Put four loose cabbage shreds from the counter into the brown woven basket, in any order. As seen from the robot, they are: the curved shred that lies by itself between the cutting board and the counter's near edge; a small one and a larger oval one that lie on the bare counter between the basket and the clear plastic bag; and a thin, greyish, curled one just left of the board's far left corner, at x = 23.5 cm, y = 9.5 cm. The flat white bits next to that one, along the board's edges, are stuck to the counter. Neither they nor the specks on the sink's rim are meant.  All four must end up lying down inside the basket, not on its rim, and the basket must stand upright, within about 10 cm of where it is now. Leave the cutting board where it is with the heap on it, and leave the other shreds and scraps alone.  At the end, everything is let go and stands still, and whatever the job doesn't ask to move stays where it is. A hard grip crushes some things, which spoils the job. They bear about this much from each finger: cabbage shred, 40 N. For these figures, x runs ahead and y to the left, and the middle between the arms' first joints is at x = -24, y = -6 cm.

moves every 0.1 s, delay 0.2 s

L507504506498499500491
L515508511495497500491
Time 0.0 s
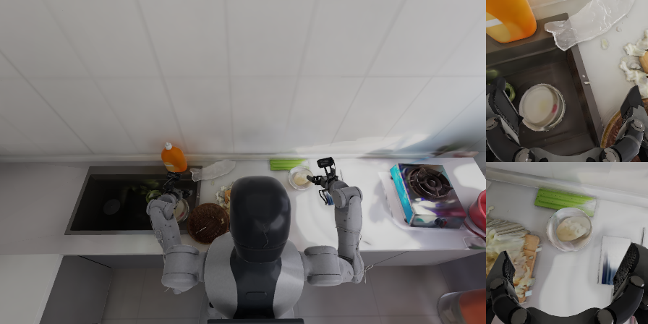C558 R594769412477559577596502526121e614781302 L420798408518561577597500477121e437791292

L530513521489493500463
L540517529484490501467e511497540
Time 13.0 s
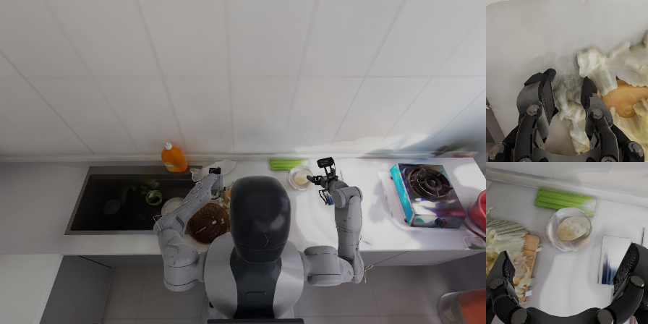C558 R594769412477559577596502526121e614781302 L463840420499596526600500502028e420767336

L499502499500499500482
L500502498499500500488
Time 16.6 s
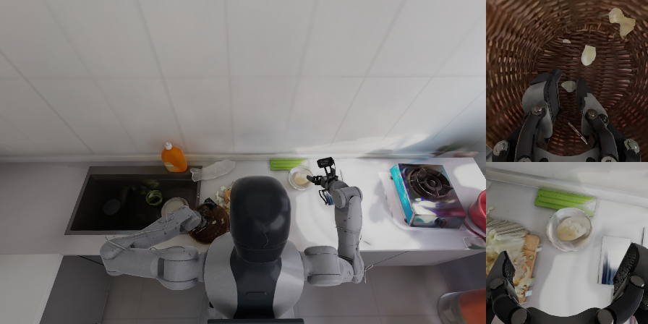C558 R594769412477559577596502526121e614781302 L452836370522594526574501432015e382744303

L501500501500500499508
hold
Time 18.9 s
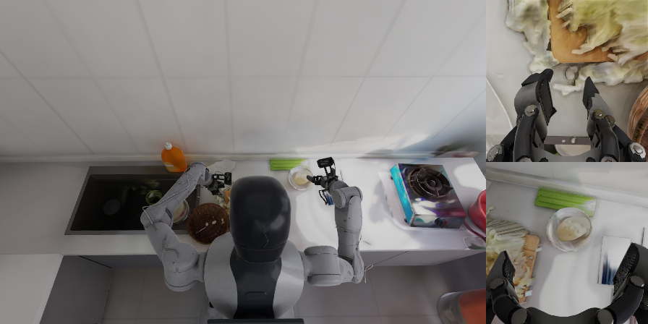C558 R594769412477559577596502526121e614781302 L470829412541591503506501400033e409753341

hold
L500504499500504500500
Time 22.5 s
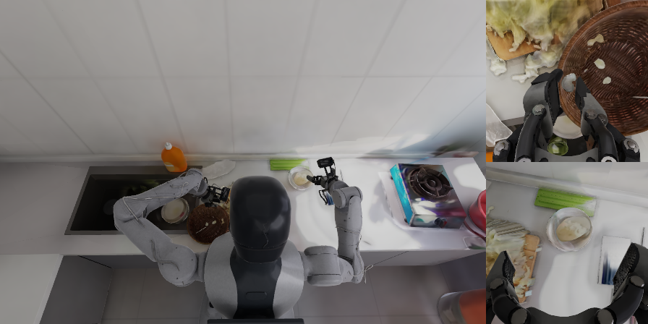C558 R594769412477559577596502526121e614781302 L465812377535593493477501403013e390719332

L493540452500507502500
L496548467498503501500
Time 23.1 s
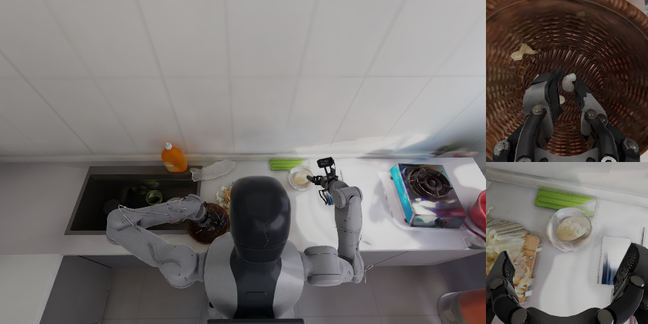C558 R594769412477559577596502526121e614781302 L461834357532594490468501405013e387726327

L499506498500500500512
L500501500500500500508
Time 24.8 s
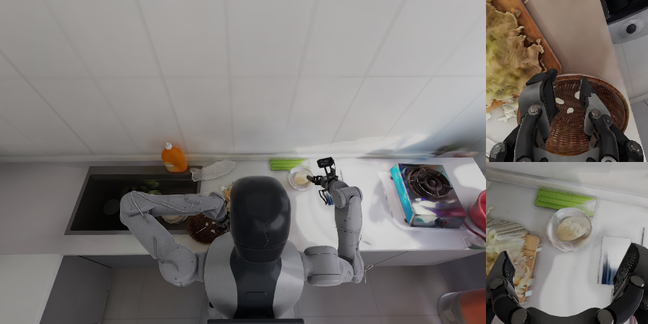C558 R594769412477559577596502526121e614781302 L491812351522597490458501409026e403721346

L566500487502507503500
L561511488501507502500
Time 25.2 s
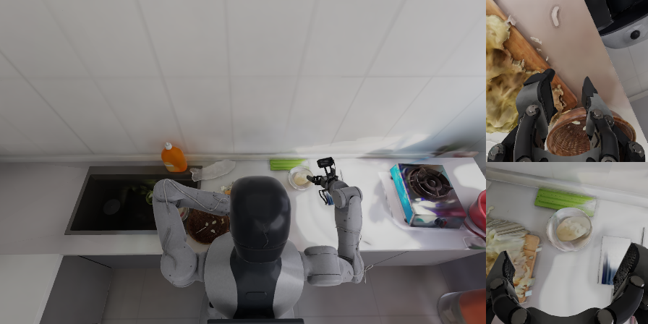C558 R594769412477559577596502526121e614781302 L516814346517598490449501414029e429727360

L522537493
L509532497
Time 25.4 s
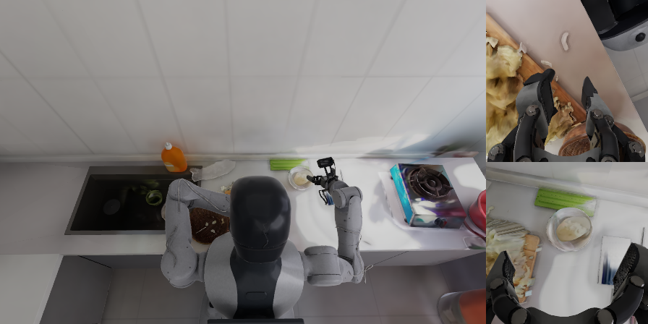C558 R594769412477559577596502526121e614781302 L524821344515598491446501416029e438733361

L504523497
L502511499
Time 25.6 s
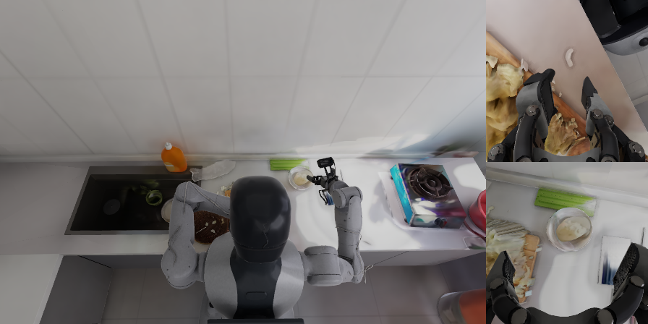C558 R594769412477559577596502526121e614781302 L527828344515598491446501416029e442737361

L501504499
hold
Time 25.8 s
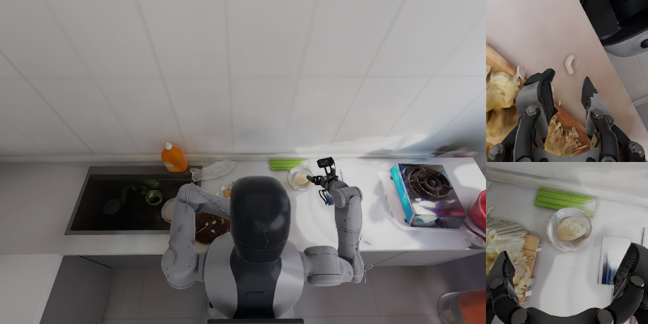C558 R594769412477559577596502526121e614781302 L527830344515598491447500415029e443739360

hold
hold
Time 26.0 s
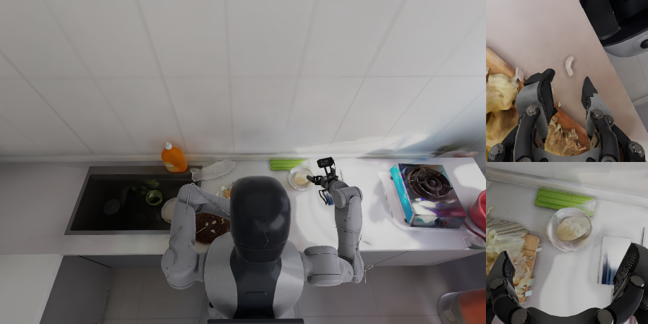C558 R594769412477559577596502526121e614781302 L527830344515598491447500415029e443740360

L501508497
L501517495
L500520496
L500518498
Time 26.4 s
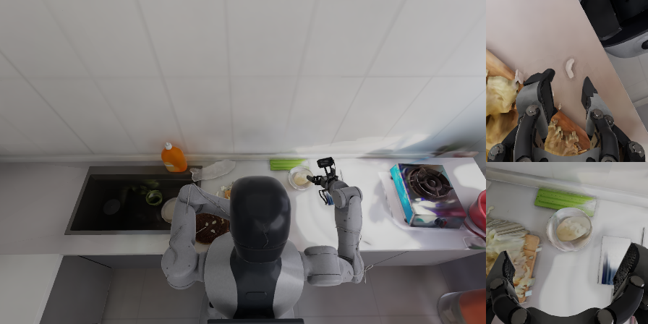C558 R594769412477559577596502526121e614781302 L527834343515598491446501416029e444741360

L500513500
L500509499
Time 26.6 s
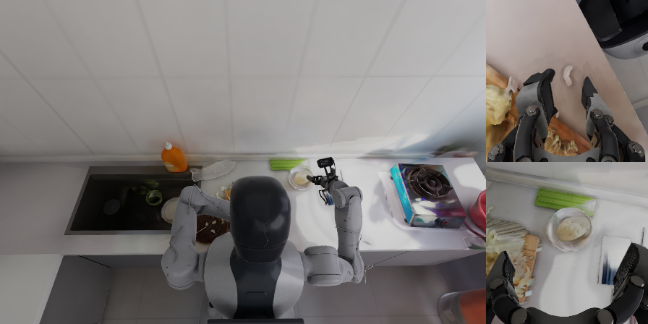C558 R594769412477559577596502526121e614781302 L527837343515598491447501415029e445743359

L500507500
L500506499
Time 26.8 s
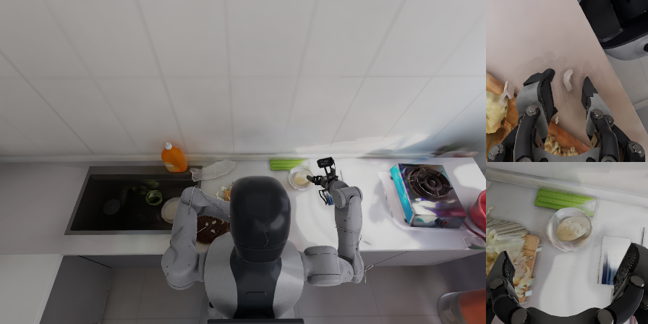C558 R594769412477559577596502526121e614781302 L527839343515598491447501415029e445744359

L499504499500501500476
L500502499500501500476
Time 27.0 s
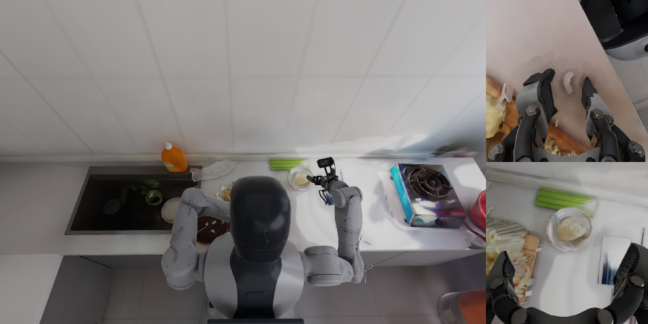C558 R594769412477559577596502526121e614781302 L527840343515598491447501415029e445745359

L498502498500500500486
hold
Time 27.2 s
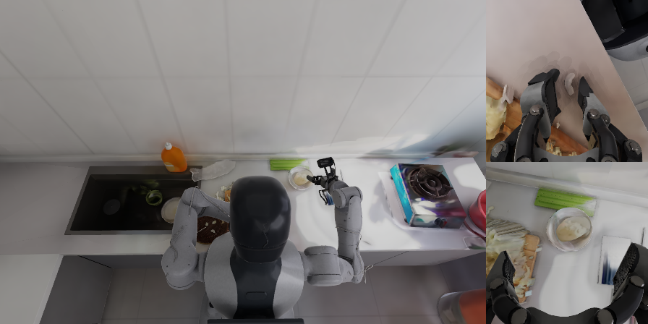C558 R594769412477559577596502526121e614781302 L528841343516598491446501416009e445745359

hold
hold
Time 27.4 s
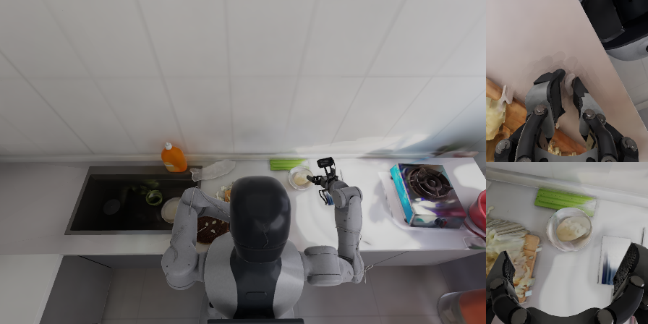C558 R594769412477559577596502526121e614781302 L528841343516598492446502416009e445745359

L499493499
L499485499
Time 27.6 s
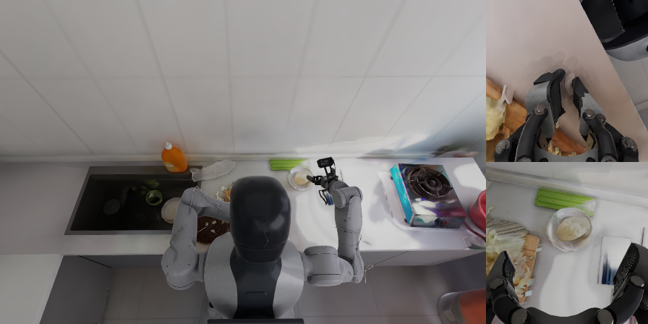C558 R594769412477559577596502526121e614781302 L528841343516598492446502416009e445745359

L501471502
L502462503e491489503
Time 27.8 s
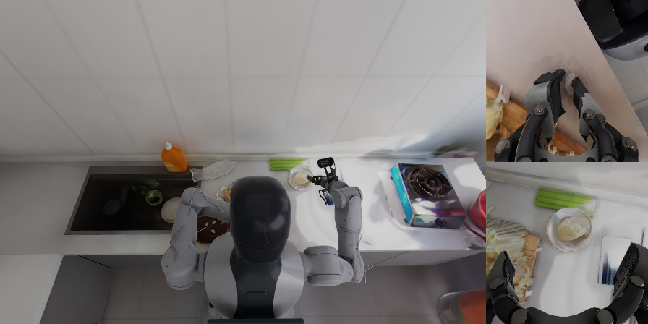C558 R594769412477559577596502526121e614781302 L527839342515598491446500416009e445744359

L502466504e491492502
L501473503
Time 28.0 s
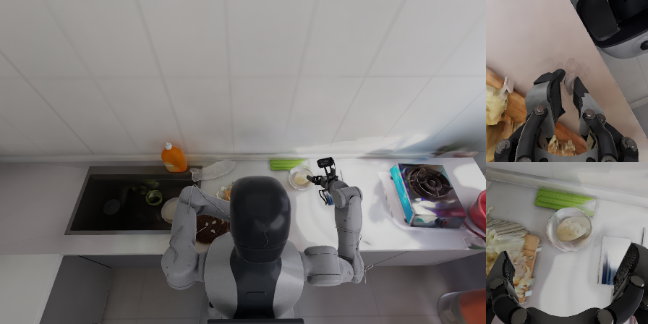C558 R594769412477559577596502526121e614781302 L526832342514599491446500416009e443742360

L500485503
L501493503
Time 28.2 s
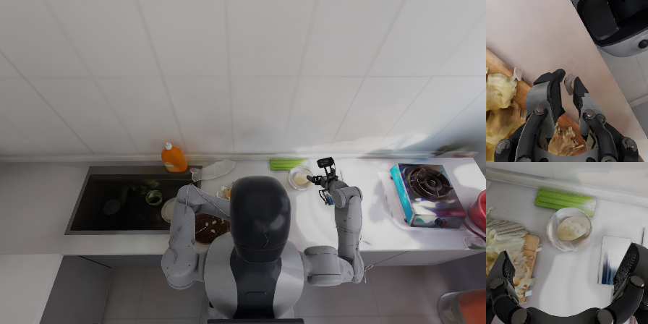C558 R594769412477559577596502526121e614781302 L526827342515598491446500416009e442740360

L500497501
L501497501
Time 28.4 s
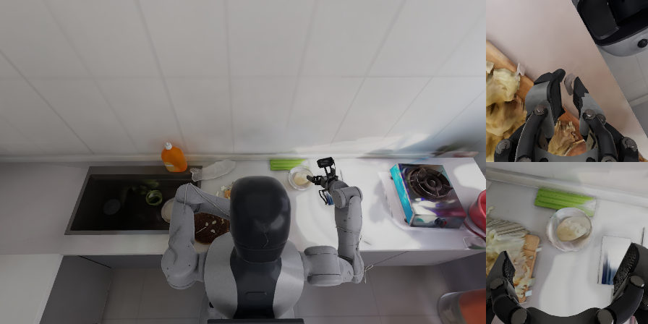C558 R594769412477559577596502526121e614781302 L526826342515598491446501416009e441739360

L501498501
hold
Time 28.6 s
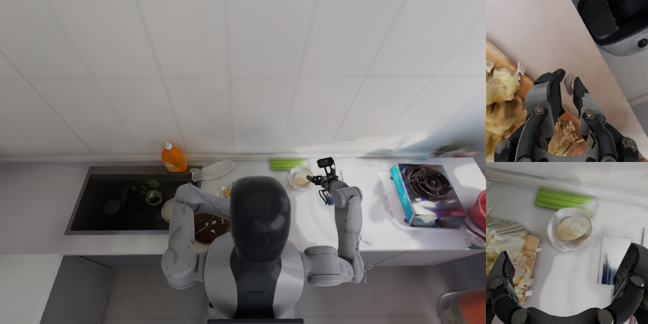C558 R594769412477559577596502526121e614781302 L526825342516598491446501416009e441739360

hold
hold
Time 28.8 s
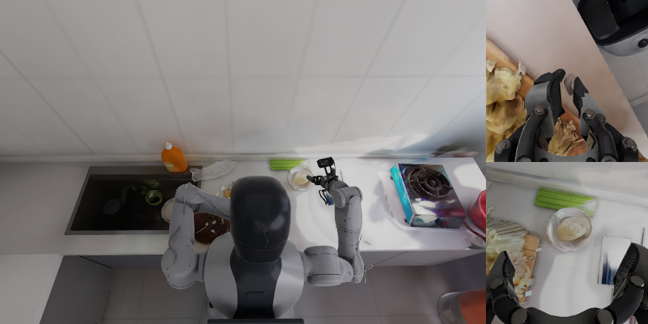C558 R594769412477559577596502526121e614781302 L527825343516598491446501416009e440739360

L494491501500499500500
L487482503499497500500
L471473507500493499500
L457468509501490499500
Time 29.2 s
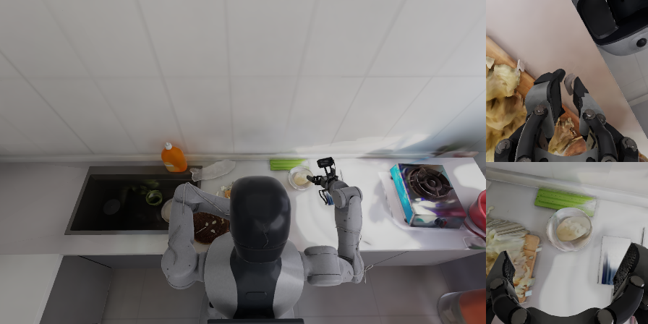C558 R594769412477559577596502526121e614781302 L524821343516598491448500415009e437737360

L445478510500488499500
L440489512500486499500
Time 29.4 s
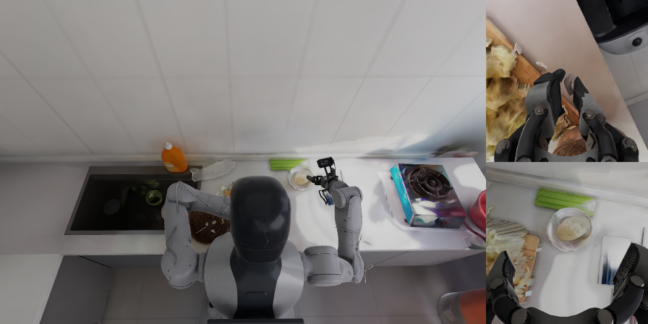C558 R594769412477559577596502526121e614781302 L515815344517598492454501411009e427733358

L436497512500484499500
L435500510500484499500e435497451
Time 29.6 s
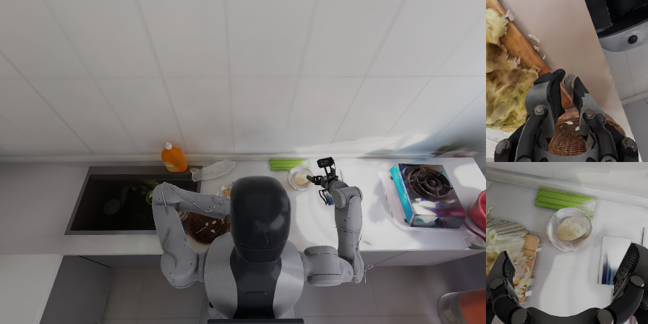C558 R594769412477559577596502526121e614781302 L503812347518598494463501407009e414730353

L434501509499484499500e440498443
L436501509499483499500
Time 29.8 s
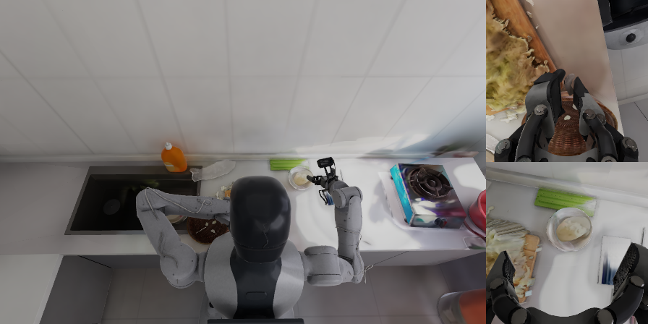C558 R594769412477559577596502526121e614781302 L490812350520598496474502404009e401728343

L437505510499484499500
L437510509499485499500
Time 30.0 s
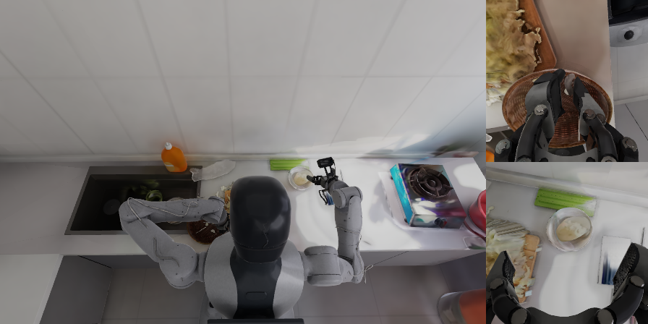C558 R594769412477559577596502526121e614781302 L477812352521598498485501401009e390727331

L447529507499488500500
L457545505499490500500
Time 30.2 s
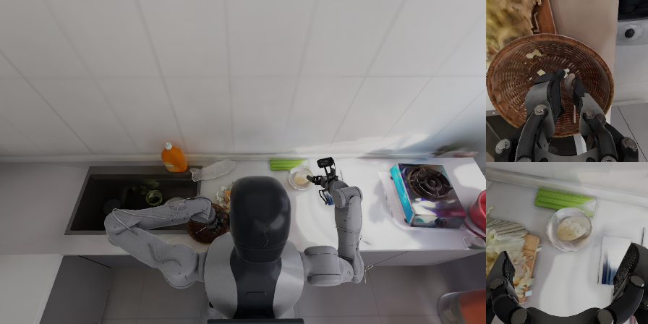C558 R594769412477559577596502526121e614781302 L465813354522597500495501400009e384726321

L474549498498495500500e499516492
L485547496e503519502
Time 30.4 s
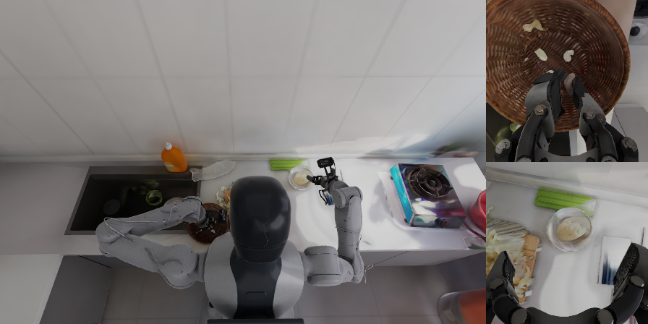C558 R594769412477559577596502526121e614781302 L456822357523597503502502400009e382726315

L496535496
L497525497
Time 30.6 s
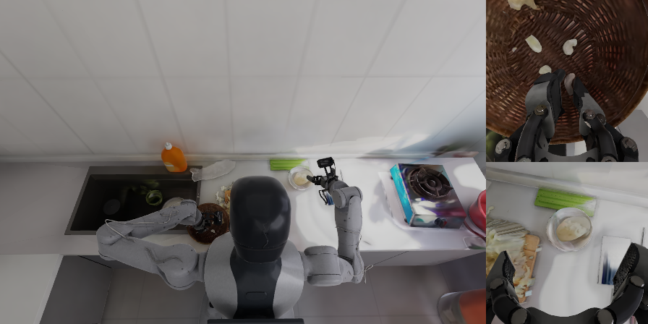C558 R594769412477559577596502526121e614781302 L453831357523597502503502400009e382729315

L498514498499500501512
L499507498499500501512
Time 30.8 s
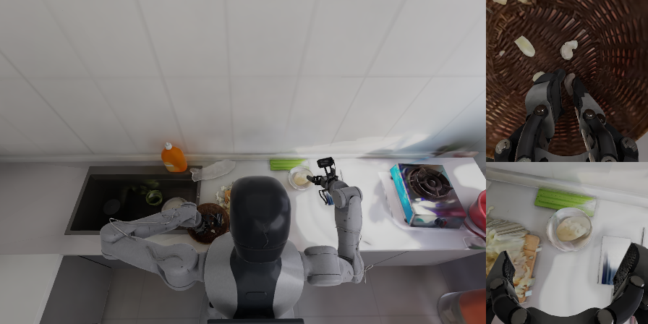C558 R594769412477559577596502526121e614781302 L452836357523597502503501400009e383731316

L500503498500500500509
L499502498
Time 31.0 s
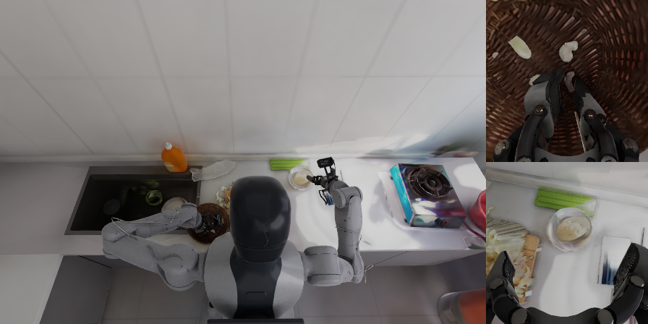C558 R594769412477559577596502526121e614781302 L452837357522598502503501400018e383732316

L499502498
L500501498
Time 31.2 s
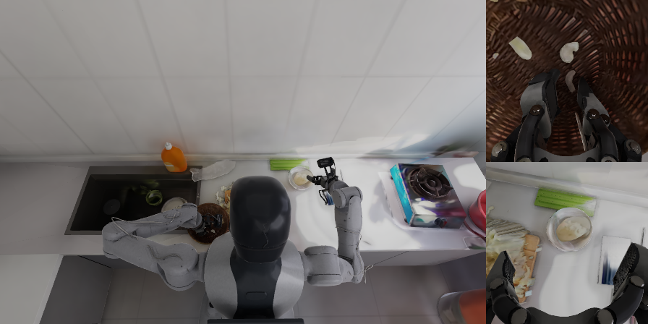C558 R594769412477559577596502526121e614781302 L452837357522598502503501400019e383732316

L500501498
L500501498
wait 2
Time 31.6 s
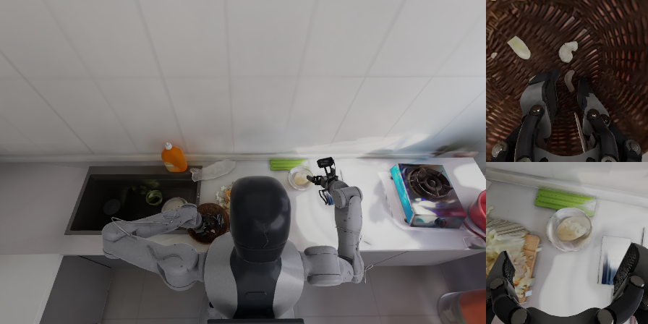C558 R594769412477559577596502526121e614781302 L452837356522598502503501400019e383732316

hold
hold
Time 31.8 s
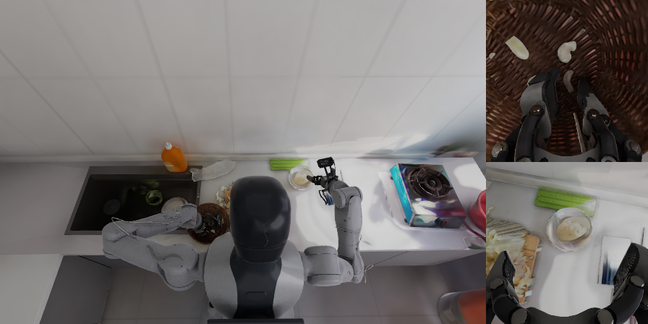C558 R594769412477559577596502526121e614781302 L452838356522598502503501400019e383732316

L500489500500497500500
L500478500500494500500
L499459507501485499512
L497446510501478498512
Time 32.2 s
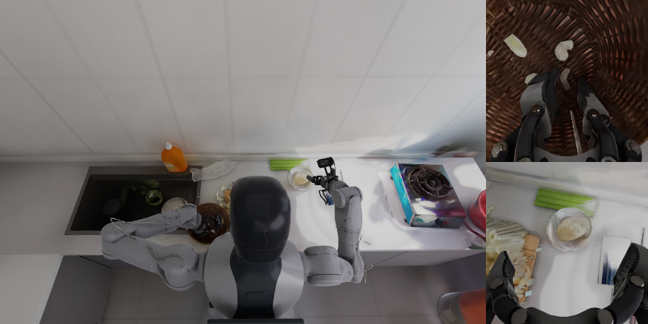C558 R594769412477559577596502526121e614781302 L452834355522598502508500400019e382730314

L492444520502474498540
L487448528503473498540
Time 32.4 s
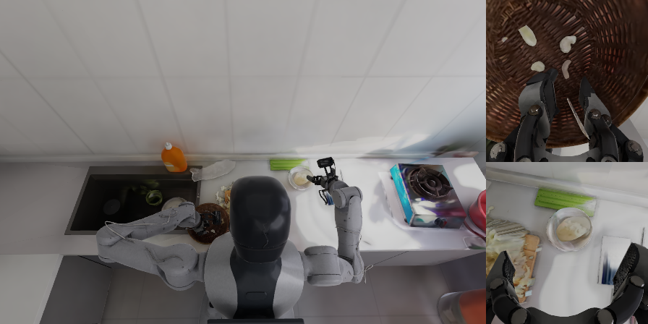C558 R594769412477559577596502526121e614781302 L451823356523597505524499403029e380727310

L484458532503478499540
L484467533502483499536
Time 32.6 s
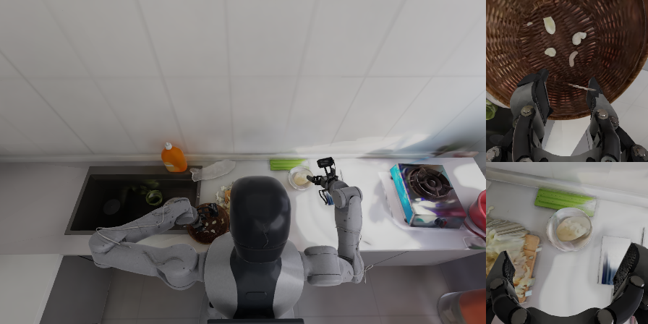C558 R594769412477559577596502526121e614781302 L449813362522597510544499410060e379723305

L487478527502489499524
L489485520502493500511
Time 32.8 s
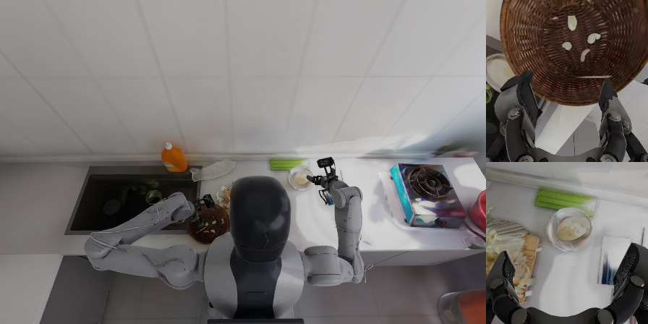C558 R594769412477559577596502526121e614781302 L445807368522597513555499416085e378722304

L494492510500497500500
L498496505
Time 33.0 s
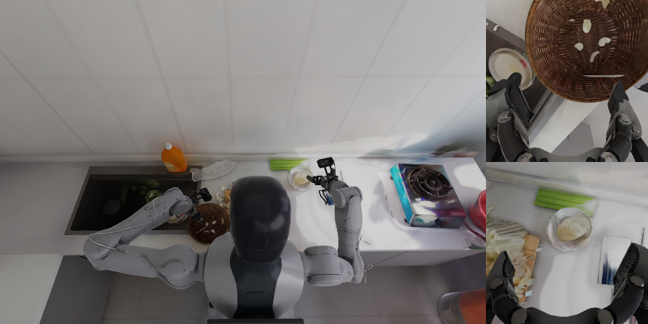C558 R594769412477559577596502526121e614781302 L443804371521596516559500419095e378721304

L500498502
L500499502
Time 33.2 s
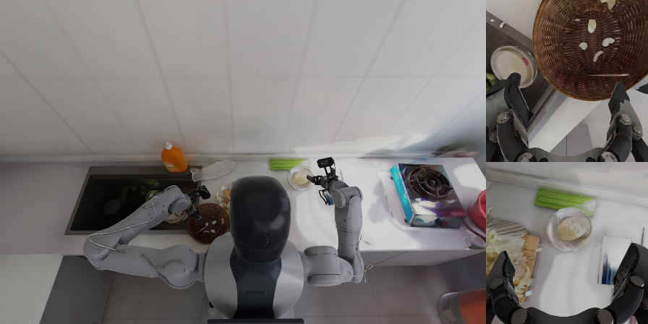C558 R594769412477559577596502526121e614781302 L443803372521596516559500420095e378721304

L500499502
L500498501
L500498501
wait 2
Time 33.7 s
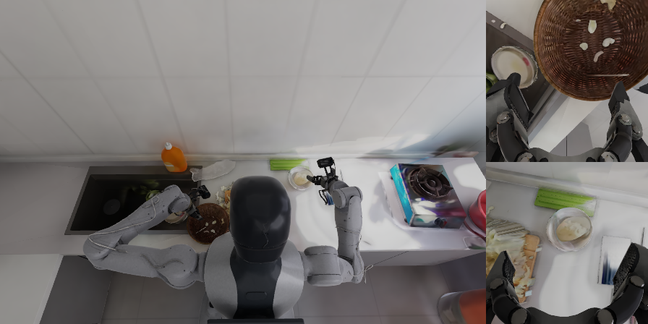C558 R594769412477559577596502526121e614781302 L443803373521596516559500419095e378721304

hold
hold
